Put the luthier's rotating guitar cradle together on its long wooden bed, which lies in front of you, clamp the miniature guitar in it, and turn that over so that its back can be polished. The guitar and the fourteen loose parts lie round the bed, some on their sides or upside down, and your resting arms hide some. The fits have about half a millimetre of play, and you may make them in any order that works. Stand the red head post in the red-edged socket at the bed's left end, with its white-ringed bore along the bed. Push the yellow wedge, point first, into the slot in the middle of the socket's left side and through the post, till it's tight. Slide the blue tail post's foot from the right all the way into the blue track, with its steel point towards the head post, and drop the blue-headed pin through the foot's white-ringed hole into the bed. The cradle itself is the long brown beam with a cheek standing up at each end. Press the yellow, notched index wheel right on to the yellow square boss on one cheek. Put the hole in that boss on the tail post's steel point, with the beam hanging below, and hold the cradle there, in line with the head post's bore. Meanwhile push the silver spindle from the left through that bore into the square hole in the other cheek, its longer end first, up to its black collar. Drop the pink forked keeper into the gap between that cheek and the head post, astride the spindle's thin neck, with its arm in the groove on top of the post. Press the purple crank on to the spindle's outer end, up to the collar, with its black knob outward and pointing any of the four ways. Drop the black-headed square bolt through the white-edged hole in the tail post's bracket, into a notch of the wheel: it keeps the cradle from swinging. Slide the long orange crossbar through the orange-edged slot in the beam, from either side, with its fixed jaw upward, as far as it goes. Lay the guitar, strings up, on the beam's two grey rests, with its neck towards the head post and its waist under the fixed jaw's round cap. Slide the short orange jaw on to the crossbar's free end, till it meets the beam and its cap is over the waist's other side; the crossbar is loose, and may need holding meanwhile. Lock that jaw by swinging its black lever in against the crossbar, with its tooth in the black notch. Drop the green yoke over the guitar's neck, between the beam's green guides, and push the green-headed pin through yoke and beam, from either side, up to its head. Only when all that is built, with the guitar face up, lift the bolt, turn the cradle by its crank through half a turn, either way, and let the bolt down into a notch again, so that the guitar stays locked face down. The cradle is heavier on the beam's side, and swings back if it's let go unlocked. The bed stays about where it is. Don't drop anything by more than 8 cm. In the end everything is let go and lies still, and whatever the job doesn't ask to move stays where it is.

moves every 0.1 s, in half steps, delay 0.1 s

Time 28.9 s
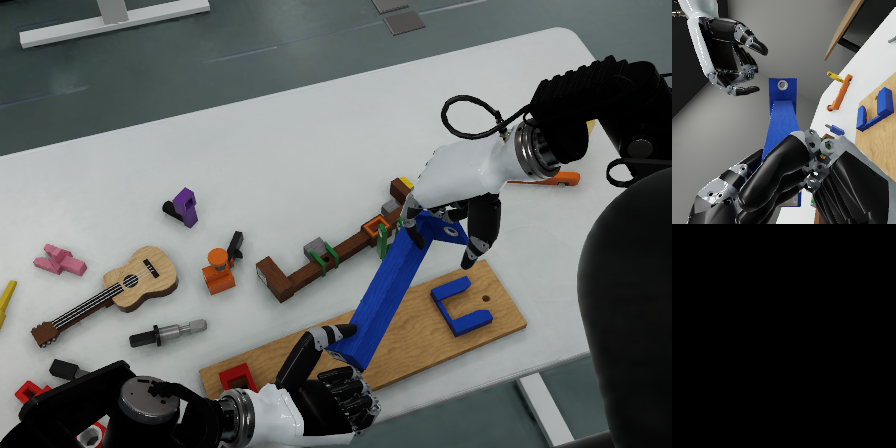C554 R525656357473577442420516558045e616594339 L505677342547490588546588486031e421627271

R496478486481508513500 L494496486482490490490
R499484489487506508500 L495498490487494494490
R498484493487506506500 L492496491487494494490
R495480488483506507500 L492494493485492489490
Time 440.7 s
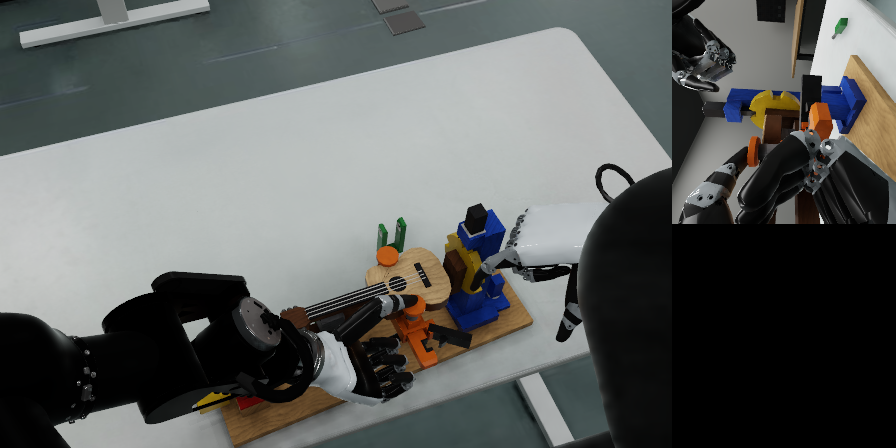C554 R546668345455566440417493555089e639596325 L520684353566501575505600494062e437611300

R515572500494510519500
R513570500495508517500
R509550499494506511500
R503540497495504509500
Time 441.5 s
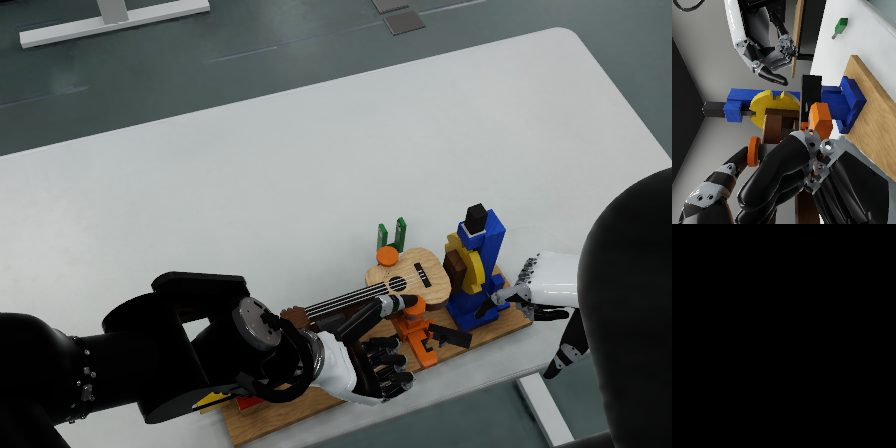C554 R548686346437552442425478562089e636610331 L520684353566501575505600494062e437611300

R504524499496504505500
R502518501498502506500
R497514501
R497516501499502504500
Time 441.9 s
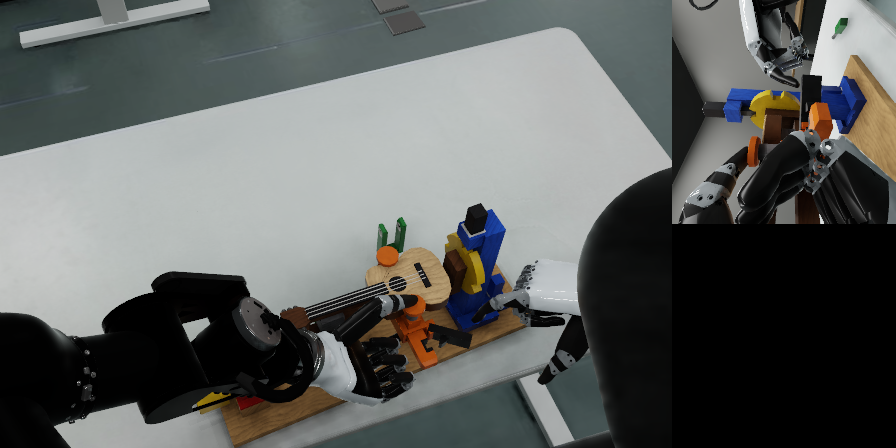C554 R548690346434548442426476563089e637617331 L520684353566501575505600494062e437611300

R498510499e512530487
R498506499e515524486
R506508500
R504504499
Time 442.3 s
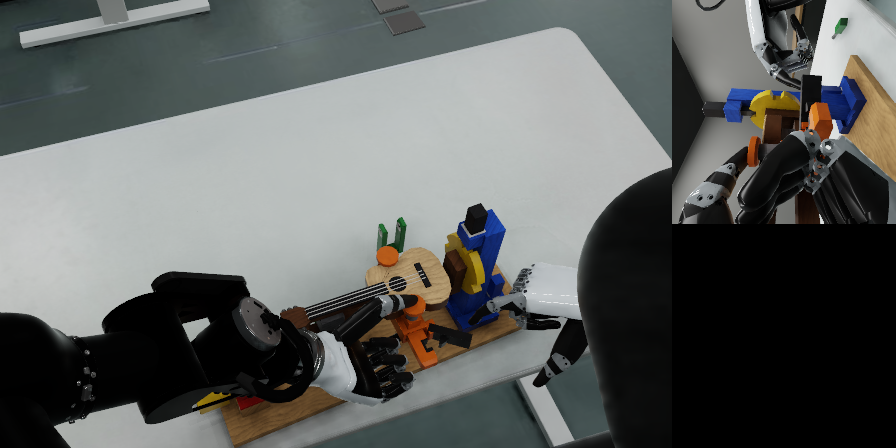C554 R547691346433547442427475564089e638620330 L520684353566501575505600494062e437611300

hold
hold
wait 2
R497500497501500503488
R492500493501500503488
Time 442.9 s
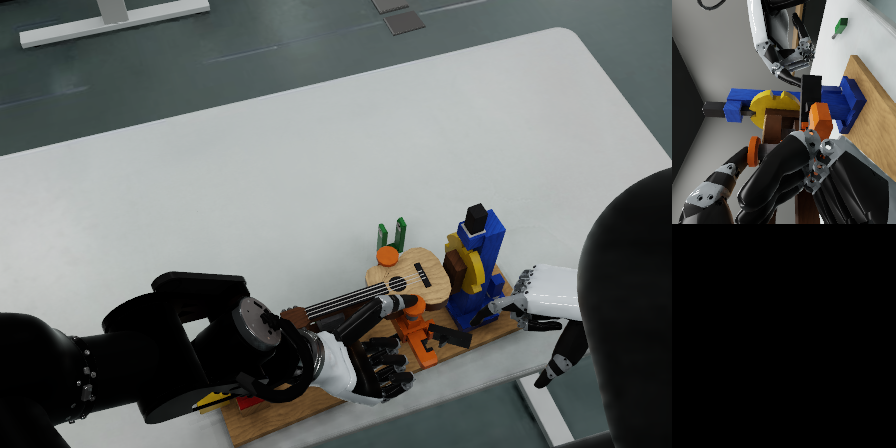C554 R548692346433547443427474564085e638620330 L520684353566501575505600494062e437611300

R488502490499500502495
R487500489
R489502488e510518488
R489502488e513520485
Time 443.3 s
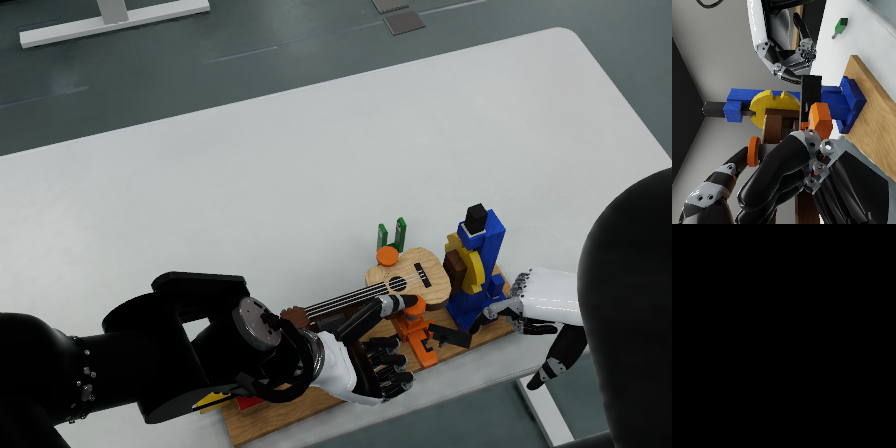C554 R546691345433547443428473564080e638621330 L520684353566501575505600494062e437611300

R494506486
R492502485
R493500489
R491500489
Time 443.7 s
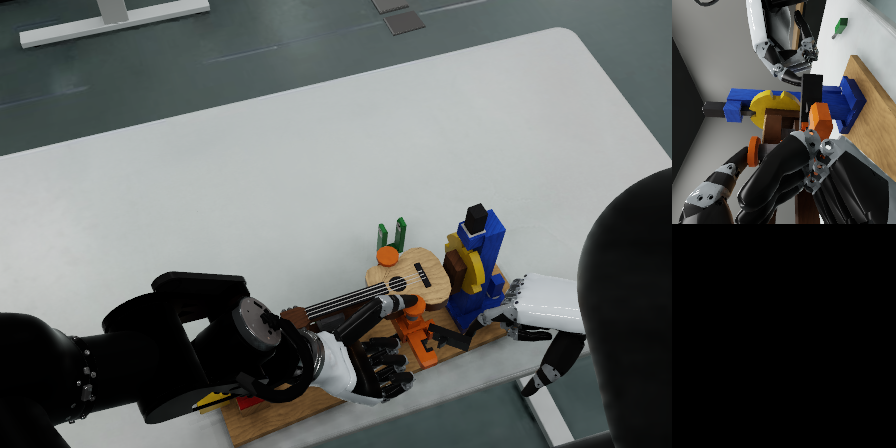C554 R544692343432547443428474564080e639624328 L520684353566501575505600494062e437611300

R490500486e507514490
R494500487e511516487
R495502490
R490504493
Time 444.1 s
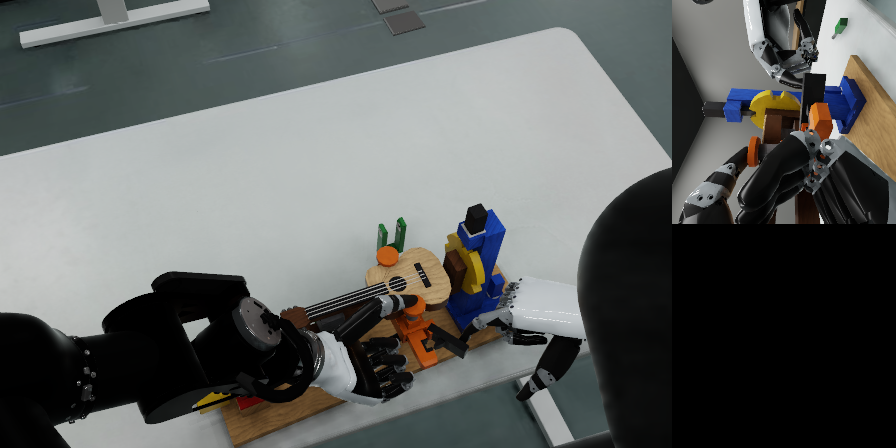C554 R543692341432547443428473564080e640626327 L520684353566501575505600494062e437611300

R485500493
R483498493
R485498493e502514494
R487498494e502516492
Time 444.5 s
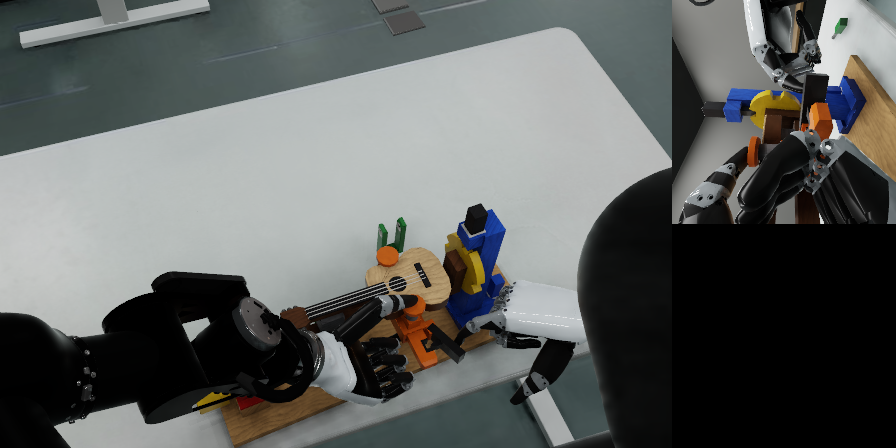C554 R540692341432547443428474564080e639627327 L520684353566501575505600494062e437611300

R490502493
R488502492
R492500493
R495498494
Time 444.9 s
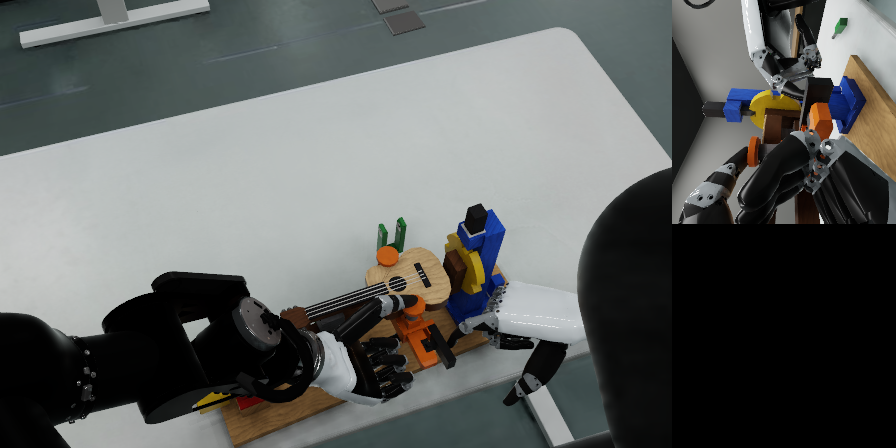C554 R539692340432547443428474564080e639629327 L520684353566501575505600494062e437611300

R497498495
R497498497
R497498497
R497498495
R497498497
R497498497
L500500500500500500523
L500498500500500500523
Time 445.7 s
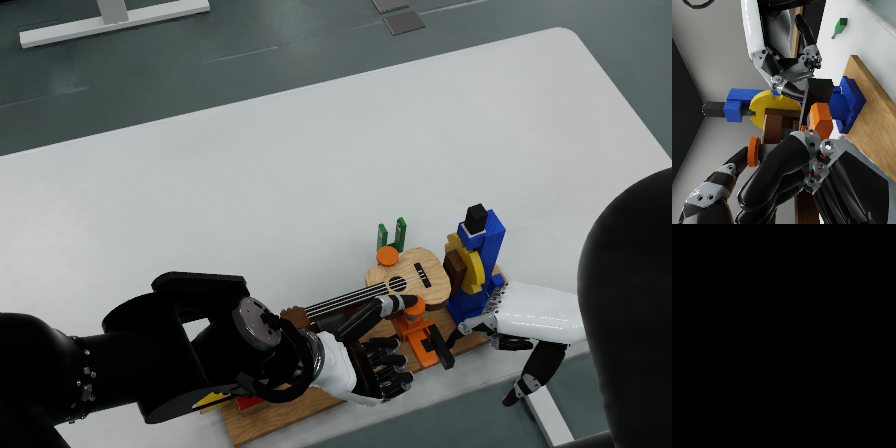C554 R538692340432547443428474564080e639629327 L520684353566501575505600494062e437611300

L500498500500500500517
L499500497500500500505
hold
hold
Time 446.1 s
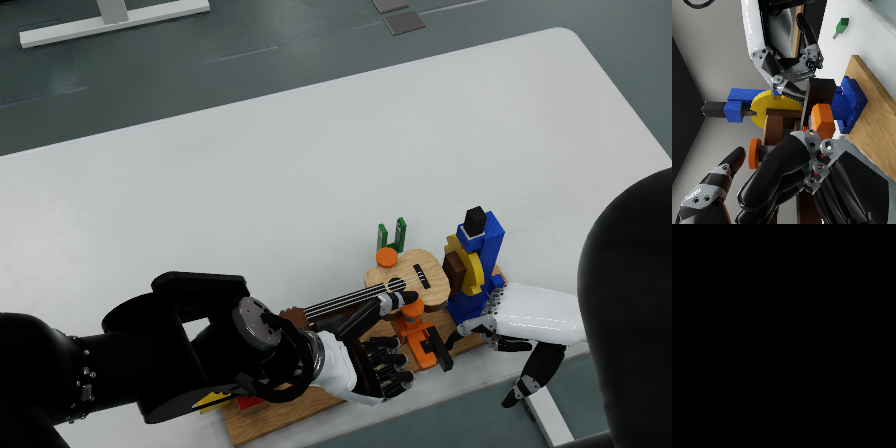C554 R538692340433546443428474564080e639629327 L520684353566501575505600495076e437610300

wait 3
R508492502500502500500 L490502493501504503500
R515484505503504499500 L481504486501506504500
R520482509 L477500486501506504500
R520482509503504499500 L477498486503506505500
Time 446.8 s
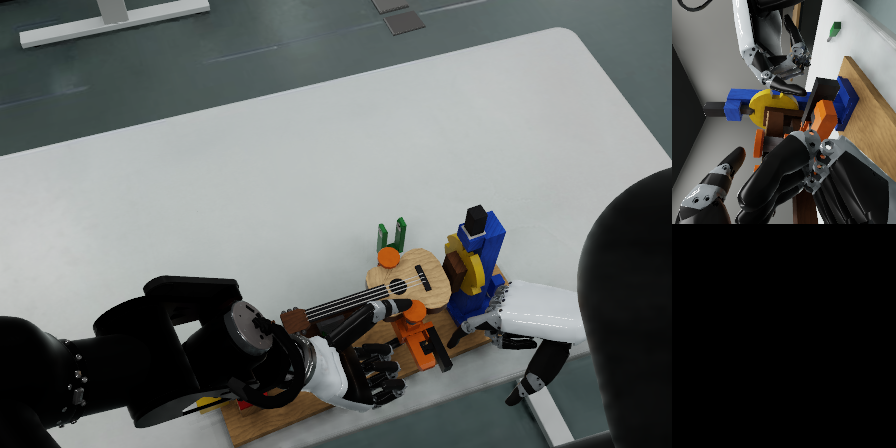C554 R539690340432547444428473564080e641627326 L517685351568502573503600495076e436610299

R515488507 L484498491
R510486507503504499500 L485496489503504503500
R508480509e516492484 L482494484507506504500
R507474511501504498500e516490484 L480492483506506506500
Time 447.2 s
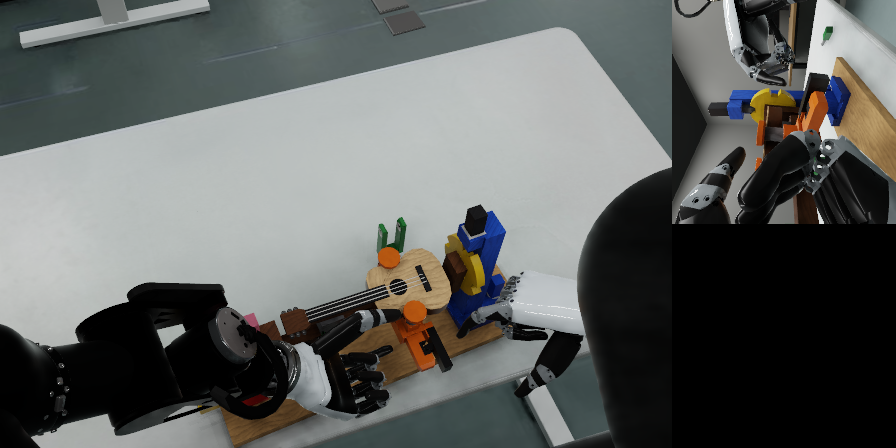C554 R541685342431548446430472565080e643624324 L513685347572503570499600498076e434607296

R510478509501506498500 L480492483506506506500
R507478511501506498500 L480492483506506506500
R506476513501506498500 L480492483507504504500
R505480510 L483492488505504504500
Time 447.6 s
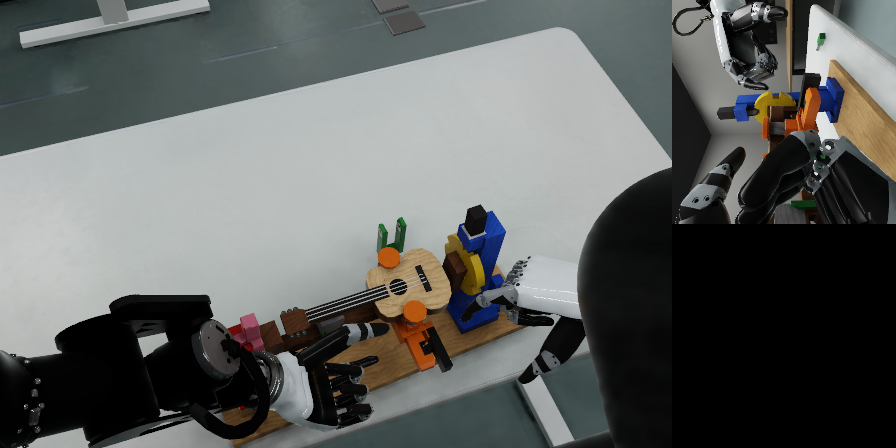C554 R542680343429548448432472567080e645622322 L510684344574503567495600501076e432605293

R503480509501504498500 L483492488505504504500
R503478511501506498500 L483492486509504505500
R503474511 L484492484509504505500
R501474511501504498500 L484492484509504505500
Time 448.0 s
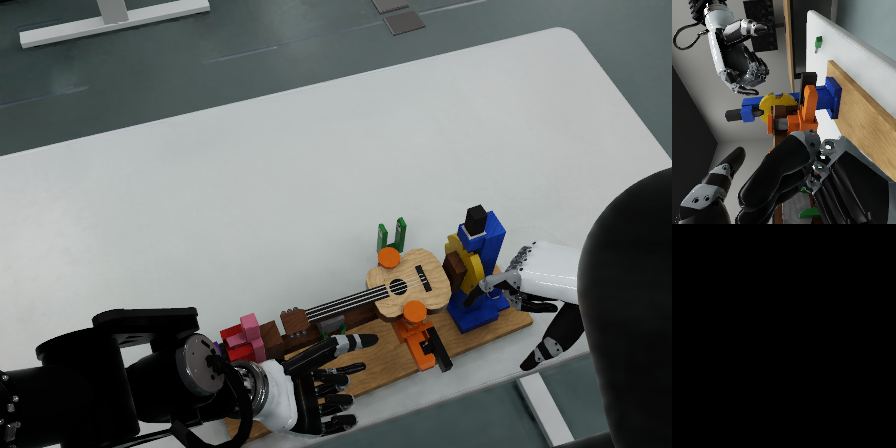C554 R542675345428548450433472569080e646619321 L506683340576503565491599506076e429603290

R500474513503506499500 L483490486509502505500
R500474513 L483490486509502505500
R501476511501504498500 L481492486508504507500
R501484509 L486494491505502504500
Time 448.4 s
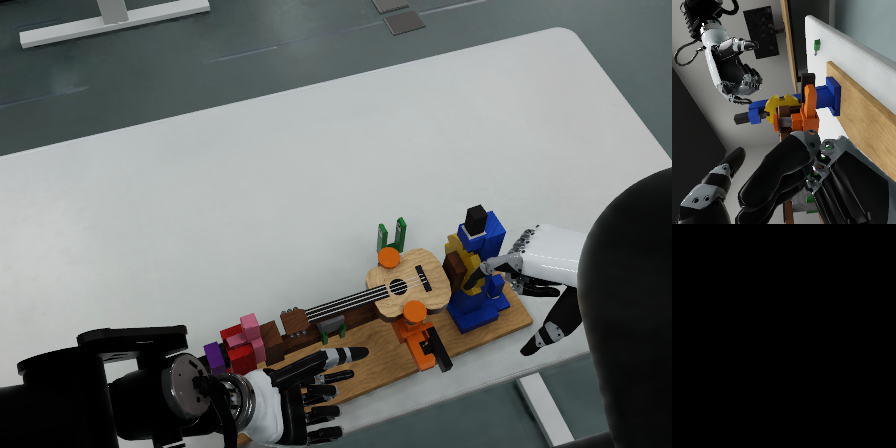C554 R541670347427549453435471571080e647617320 L503682337578502562488598513076e427601286

R501484509501504498500 L485494493505500504500
R501480511498506499500 L483496488507502504500
R500474513 L479494487509502505500
R500474513499504497500 L479494487509502505500
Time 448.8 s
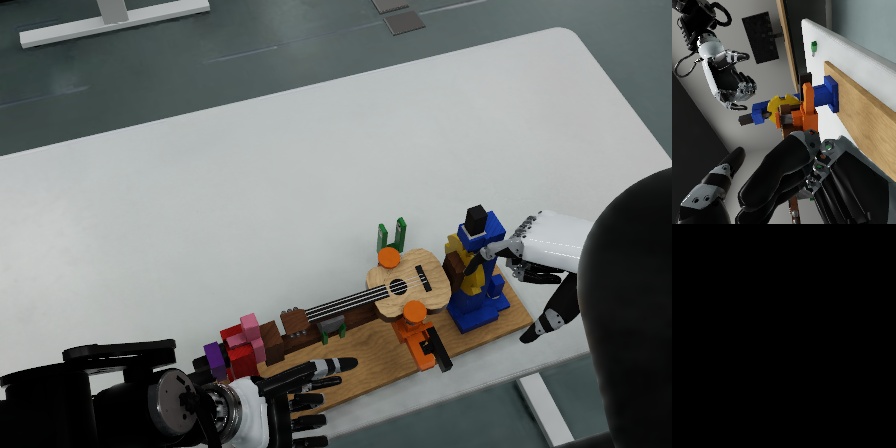C554 R540665349425549454437472573080e647615320 L499681334579502561484597518076e425599282

R500474513 L481494488509502505500
R500474513501504498500 L481494488509502505500
R500476513501506498500 L479494487509502505500e487500469
R501484509 L485494493507500504500e489502475
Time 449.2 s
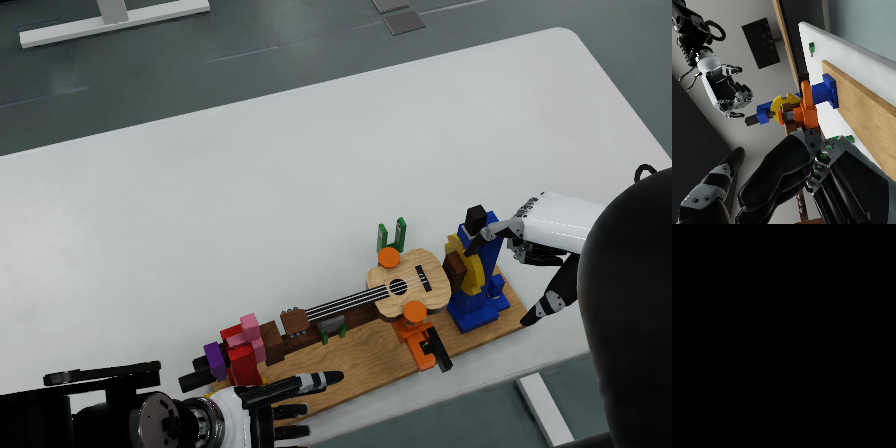C554 R540660351425549456439473574080e647613320 L496681331581501559481595524076e424598278

R501484511498502499500 L484498491505498504500
R501480515496504499500 L482496490507502504500
R500476519496504499500 L478498489508502507500
R500476519496504499500 L478496491508500507500
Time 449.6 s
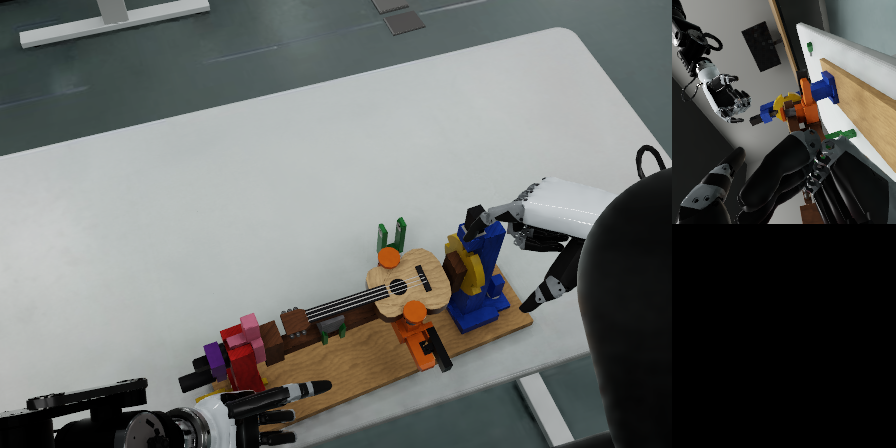C554 R539655352424548456440475576080e647612319 L492680329581501558478593529076e422598273

R500476519496504499500 L478494491509500505500
R502476520496504499500 L478494491509500505500
R502476520496504499500 L478494491509500505500
R502486513 L485496495507500504500
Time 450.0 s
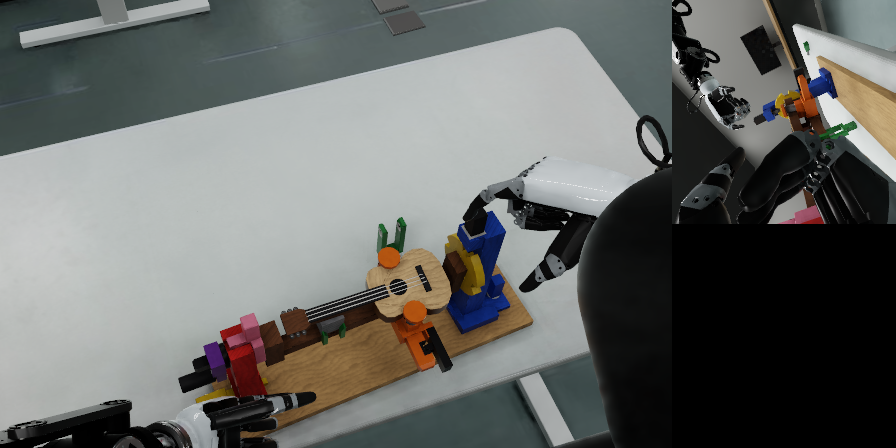C554 R539650355423547456441477578079e647610320 L488680326582501558474590535076e421597267

R505492518 L486496498507500504500
R506494527 L483496495507502504500
R507492532500504500500 L478494495508500507500
R507494530 L476494497508500507500
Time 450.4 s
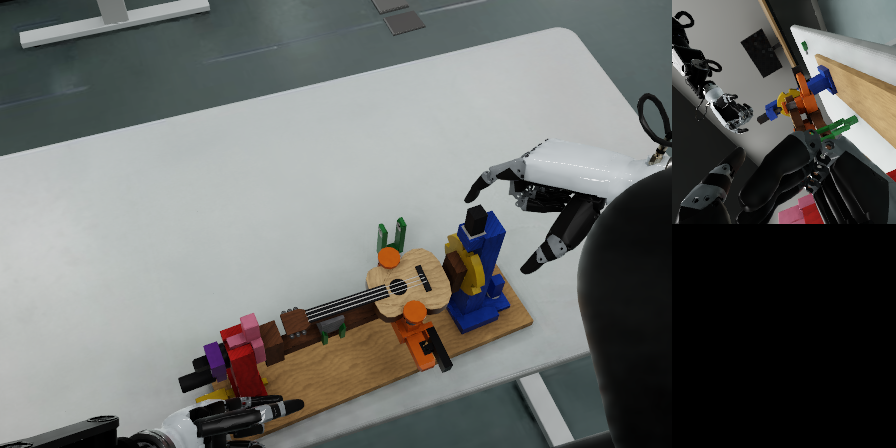C554 R539648360423547457442478579079e646610321 L485679325582501557471587540076e420596263

R507494530 L478494495509500505500
R505492529498504499500 L477496495511500506500
R505492529 L477496495508500507500
R505496518 L487498496
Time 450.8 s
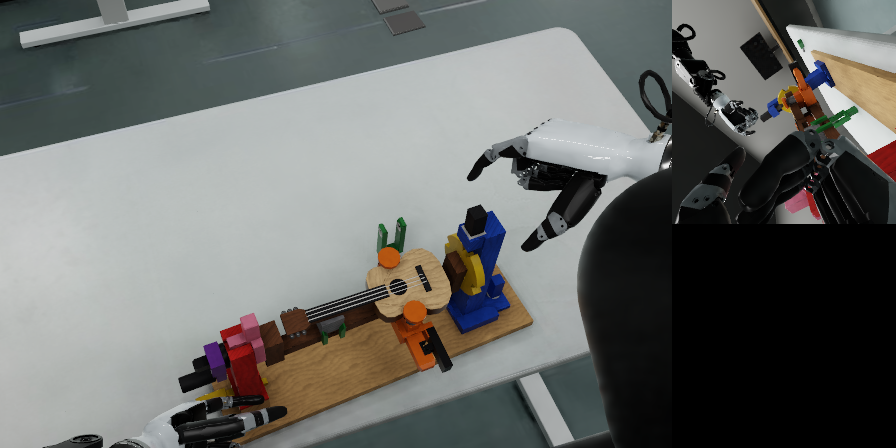C554 R540646365422547458444478580079e646610322 L480678324583501556468583546076e419595258

R504500520 L488496498505500504500
R504504527 L484496499509502505500
R505504531500502500500 L479494500509500505500
R505504529 L475496498508500507500
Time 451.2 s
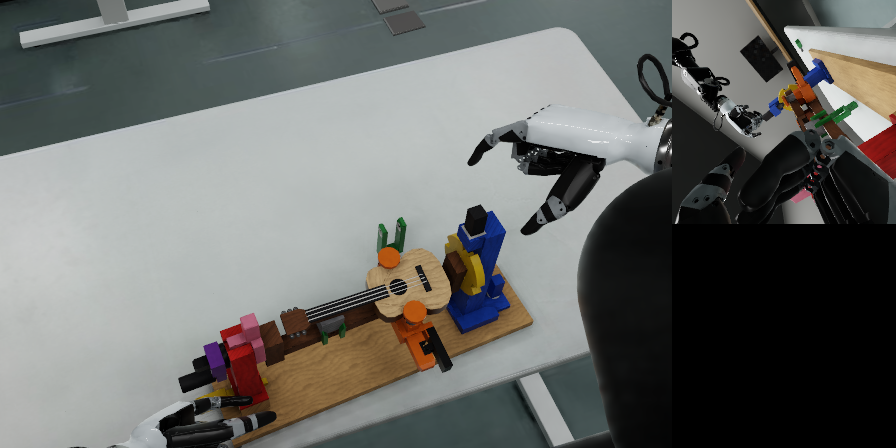C554 R541646370422546458444478580079e644610323 L477678323583501555465580550076e419595255

R505506529498504499500 L475494498508500507500
R505506531 L475494500508498507500
R505506531 L475494500510498507500
R504504520 L483496501507500504500
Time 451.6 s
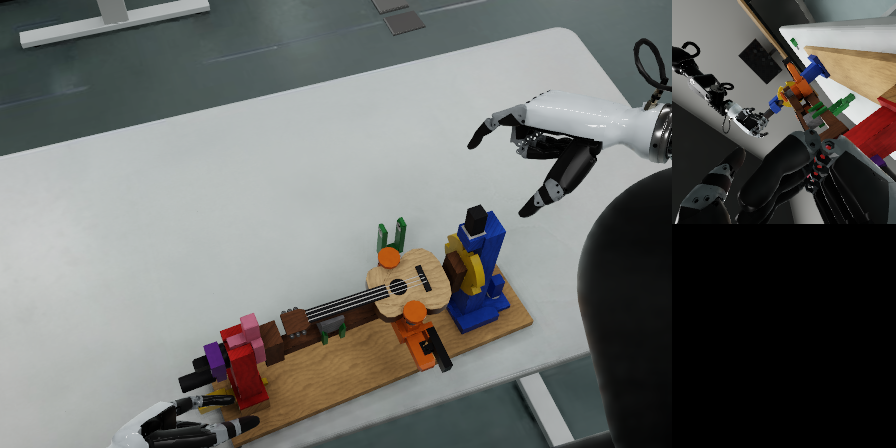C554 R541646376421546459446478581079e643611325 L473677322583502555462575554076e419595250

R500508519496502499500 L483496501505500504500
R497512524494502498500 L480496502506500506500
R495514528494502500500 L476494503508498507500
R494514525494502500500 L476494503510498507500
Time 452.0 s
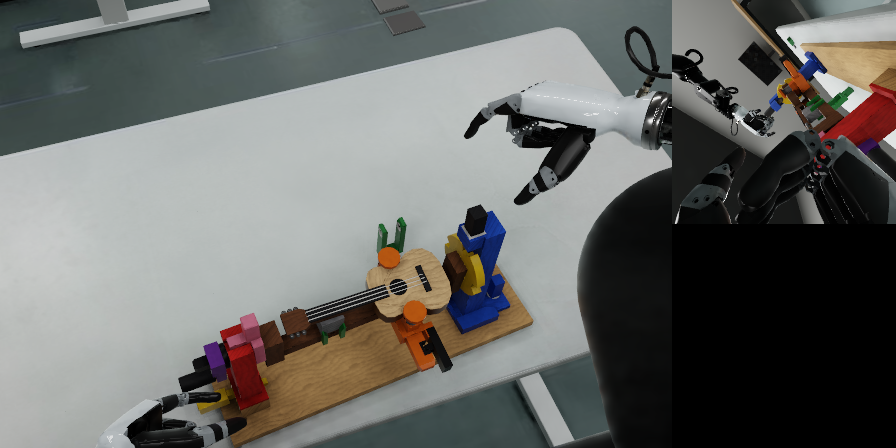C554 R540647381421545459446480582079e640613328 L469676322583503555459570559076e420595247

R494516525494502498500 L476494503510498507500
R494516525494502498500 L474496502508498507500
R496514526494502500500 L474496502508500507500
R497510516 L483496501505500504500
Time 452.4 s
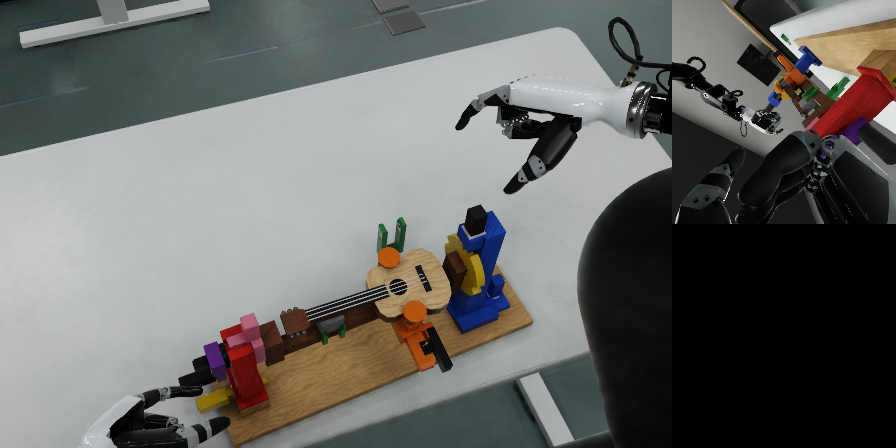C554 R539650386420544458447483583079e637614331 L465675323583503555456564563076e420595244

R496516513496502499500 L484496503505498504500
R495524515494504498500 L482494505506498506500
R495528515492504498500 L477494507508498507500
R495528515492502498500 L477492507508498507500
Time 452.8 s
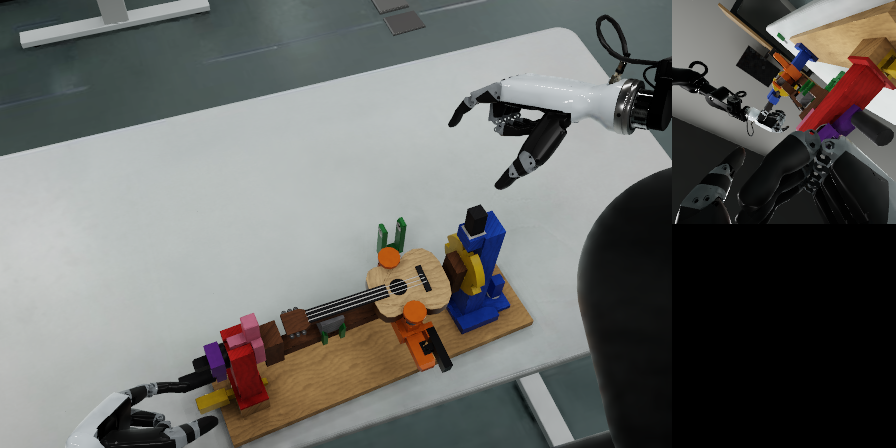C554 R538652389420543458449485584079e634616333 L462674323583503556454560565076e421595241

R495528517494502500500 L477494505508498507500
R495528517494502500500 L477492507508498507500
R495530517494504498500 L475494507508498507500
R497522510 L484494505506500506500
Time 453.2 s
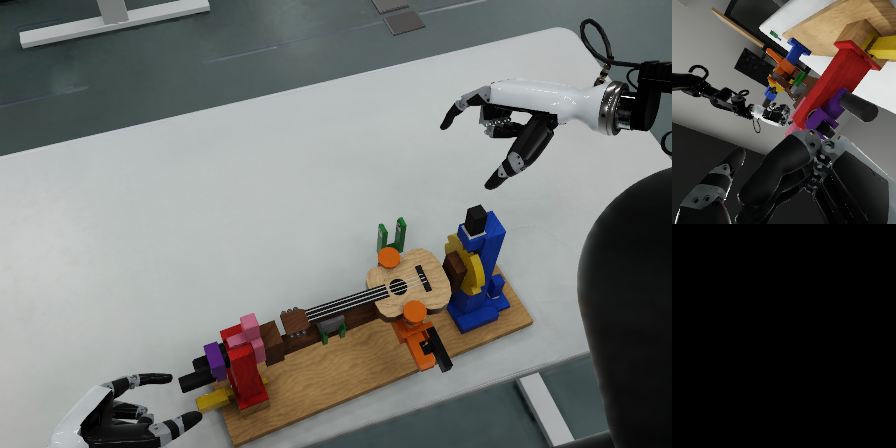C554 R536657392419541458450489586079e631618336 L458672324583504556451554568076e421595240

R496524505496502499500 L484496505505498506500
R498528508 L482494509506498506500
R496534507496502499500 L479492512510498507500
R495534509494504498500 L479492512510498507500
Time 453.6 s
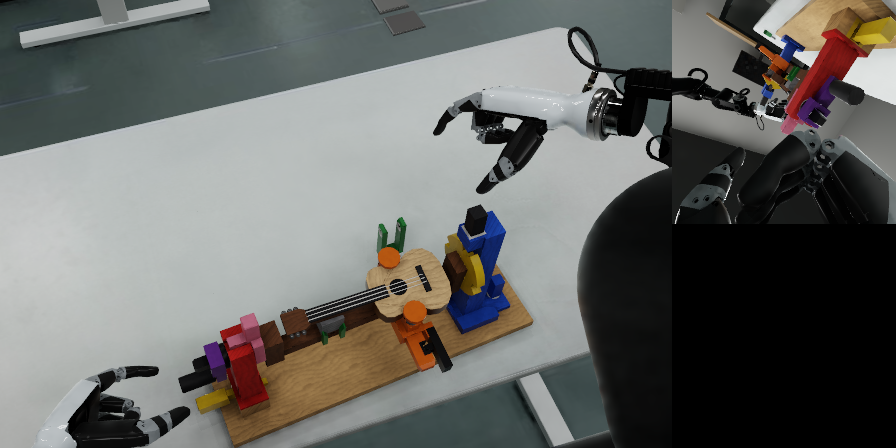C554 R535661394419540458451490586079e628620337 L455671326582505557448548571077e421595239

R495532509494504498500 L480496510506498508500
R496532507 L480496510506498508500
R496534507496504501500 L479492512508498507500
R499526504 L485494508506500506500
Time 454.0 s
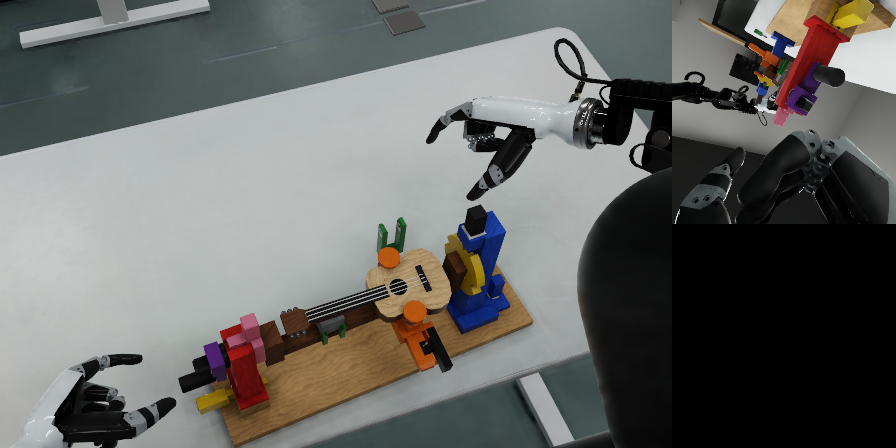C554 R533667396418539459453493588079e625623338 L451669328581505559445540573077e421595239

R499526502 L487498508505500506500
R499528504496502499500 L483496514506498506500
R497534501 L482496515508498509500
R496534501496504499500 L485496514506498508500
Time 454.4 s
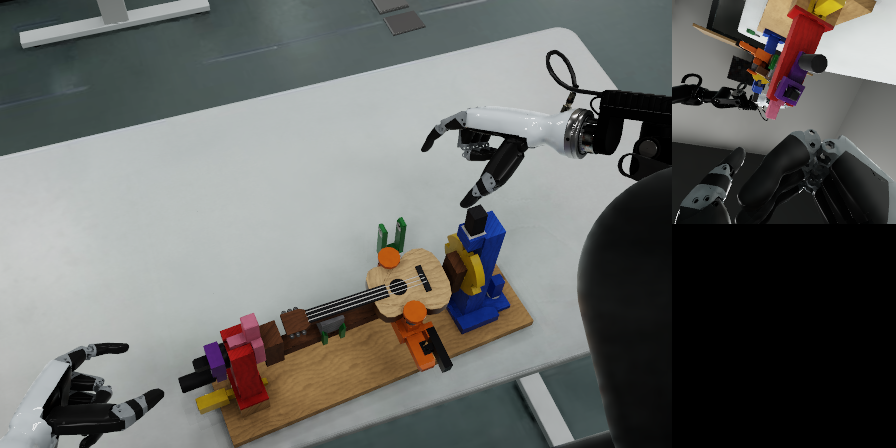C554 R532671396417539459453494588079e624625339 L448669330580506559442535574077e421595239

R496536501 L485496514506498508500
R497536501 L484494516508498507500
R497534501496502499500 L485494514508498507500
R499526502 L489498509505500506500
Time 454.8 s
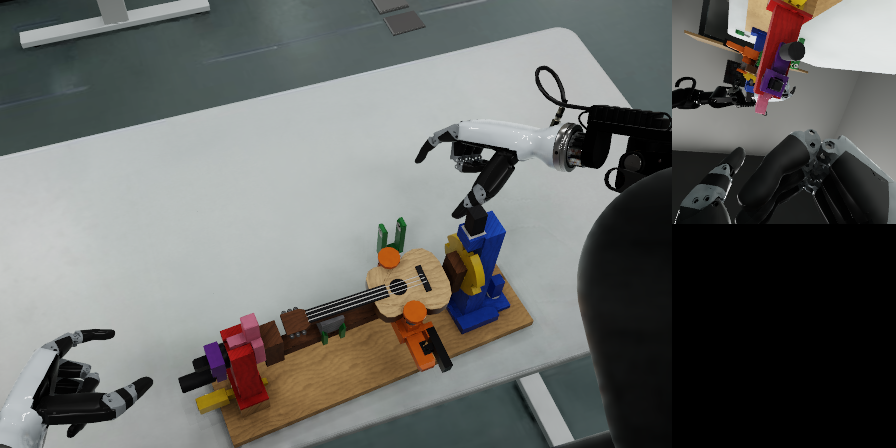C554 R530678396417538460455496589079e621629340 L444667333578507562439527574077e421595241

R498524499 L491500510505500506500
R498530499499504497500 L487498515506498508500
R496536499 L485498514506498508500
R496534499496504499500 L485496514506498508500
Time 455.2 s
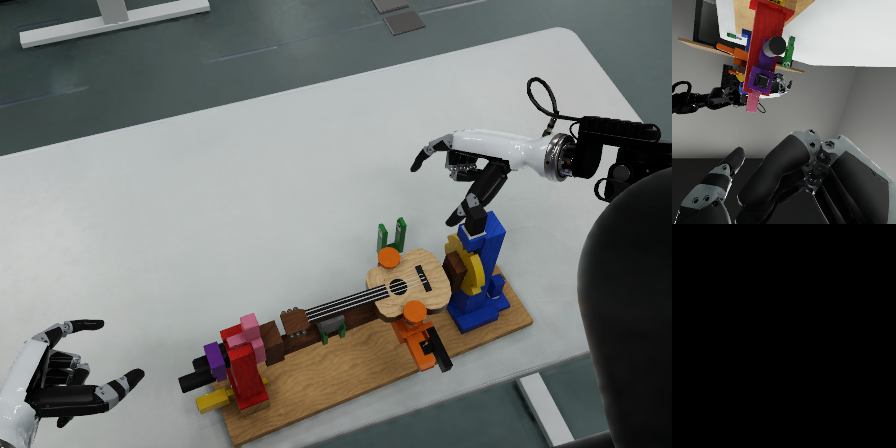C554 R529682396416538461456496590079e619631340 L442667335578509562437522575077e420595243

R496534499 L484496516506498508500
R496534499 L486496517506500508500
R495536496498502499500 L486498517506500508500
R499526497 L490498512505498506500
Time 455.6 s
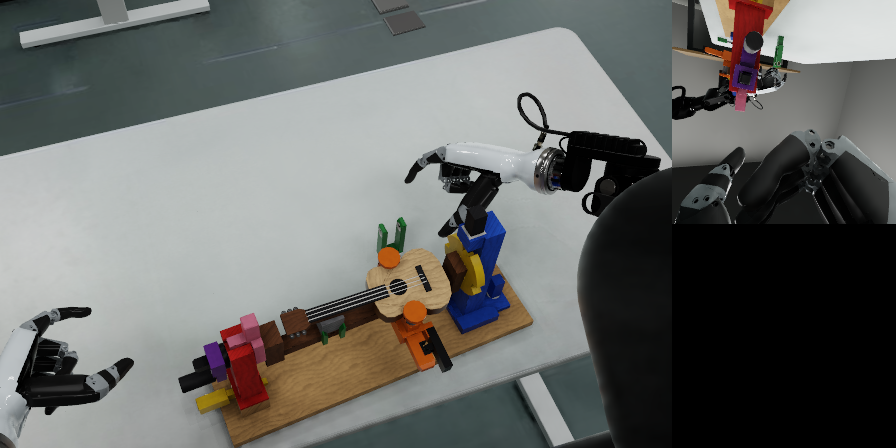C554 R527688396416537462458497591079e617634340 L438666338576510564435514575077e420595245

R497526495497504497500 L490500512505498506500
R494526498 L489498513506500508500
R490530493 L487498515506500508500
R490532493499504497500 L486498517506500508500
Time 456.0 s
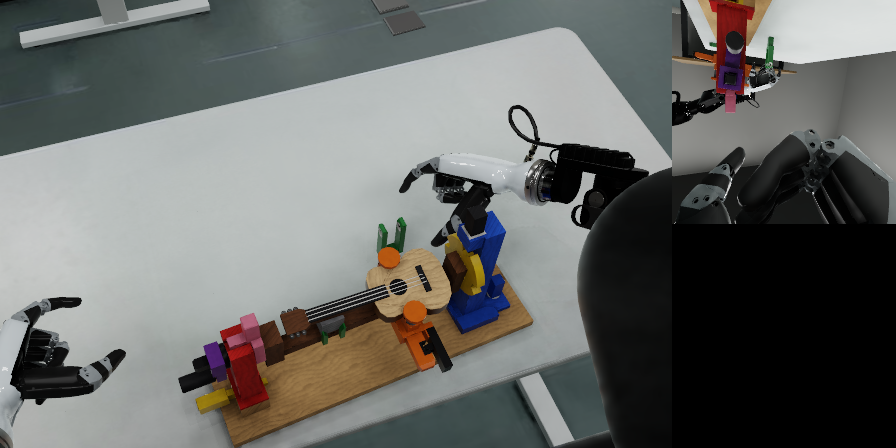C554 R525692396415538463459499591079e614637340 L436665341575511565434508575077e419596247

R490532493 L484498516508498509500
R490532493 L487498515508498509500e496510505
R491532495499504497500 L488500513506500508500e497512503
R495522494 L485516500
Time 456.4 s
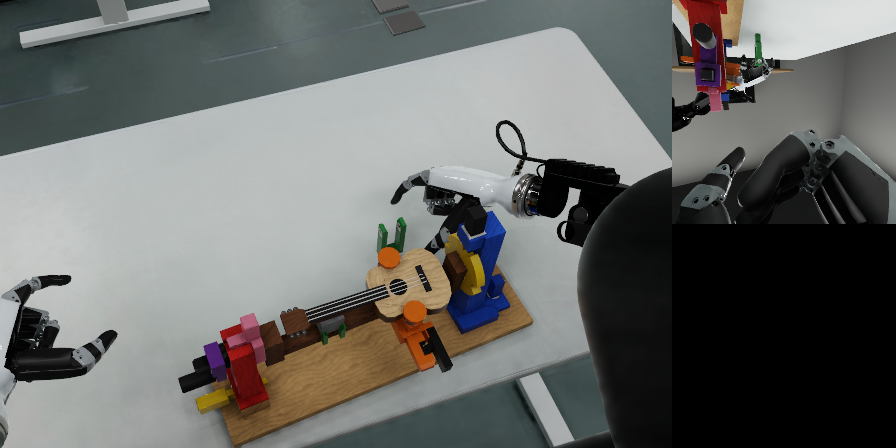C554 R523697395415538464461499592079e612639340 L434663344574512566433500575077e419597249

R501512496 L487504508502498507500
R504506499 L487498515505498510500
R504506499 L485498514507500511500
R504506499 L487500515506500508500
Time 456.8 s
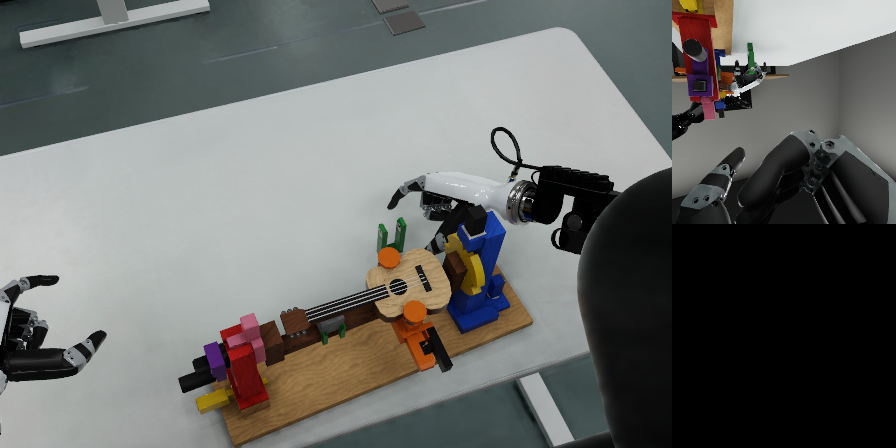C554 R522698394415538465462500592079e611640339 L430664346572514568432494573077e419598251

R504506499 L488500513506500508500
R504504501 L490498512506500508500
R504502501 L490500512505500506500
L493500510503500505500e497514497
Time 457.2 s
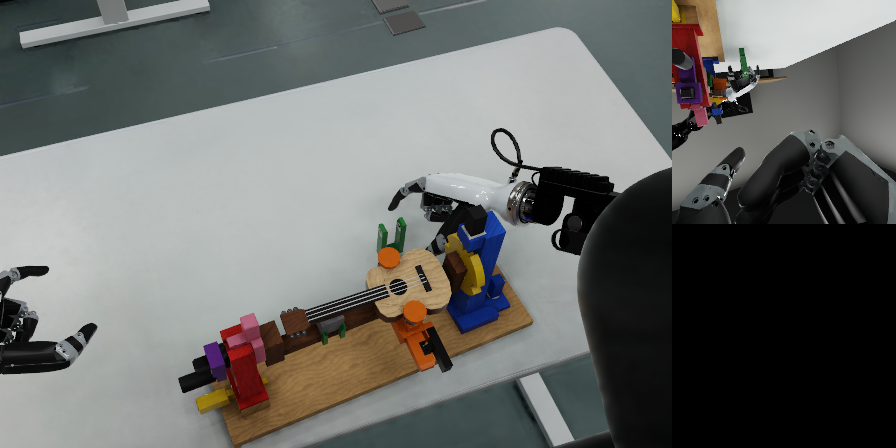C554 R522699394415539465462500592079e611640339 L428663348571515569433488573077e418599253

L493498508505500506500e498514493
L485512495501496504500
L487502500503498505500
L492496504505500504500
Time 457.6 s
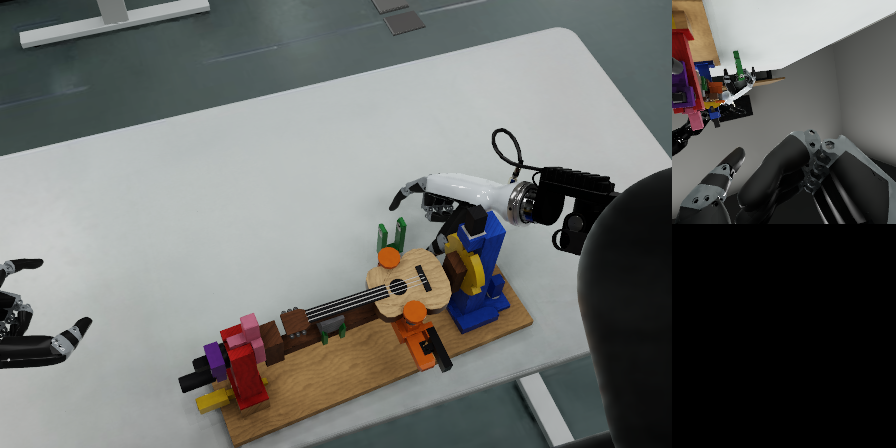C554 R523699394415539465462500593079e611640339 L426663349570516569433483572077e418601253

L494496506505500504500
L494498506505500506500
L494496506505500506500
L494496506505500504500e498514493
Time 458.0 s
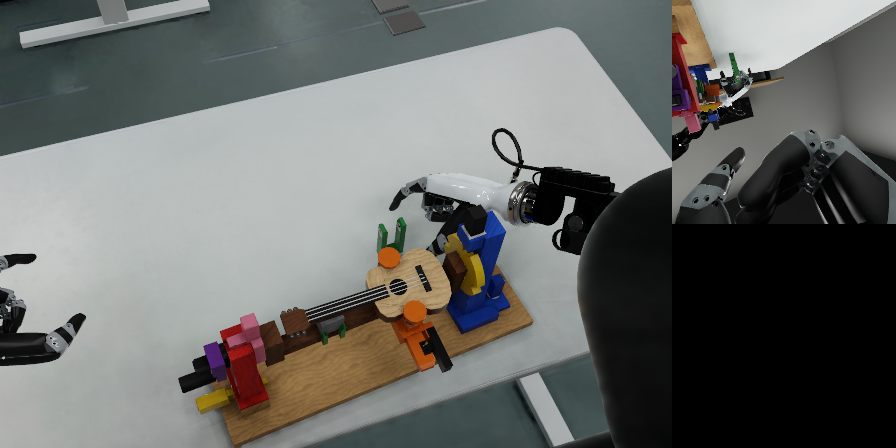C554 R523699394415539465462500593079e611640339 L425662350570516570433478571077e418601253

L494494506505500504500e497516491
L485516493499496504500
L487504500503498505500
L495498503
